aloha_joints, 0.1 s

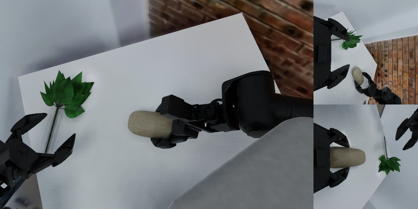R joints -28 -41 60 -125 -47 56 -7, 331 24 36, 29 57 -77, 89 -46 -1, 80. L joints 19 20 24 -123 -1 27 -70, 392 258 137, 55 -69 -48, -79 -62 -2, 92. Camera 160 70 840, 28 -9 -96, -31 -95 0
[0.336, 0.341, 0.427, -2.138, -0.023, 0.474, -1.221, 1.00, -0.497, -0.721, 1.050, -2.177, -0.822, 0.974, -0.120, 0.87]

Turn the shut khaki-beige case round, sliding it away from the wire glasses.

[0.347, 0.362, 0.407, -2.061, 0.003, 0.346, -1.277, 1.00, -0.587, -0.741, 1.139, -2.152, -0.697, 0.925, 0.088, 0.65]
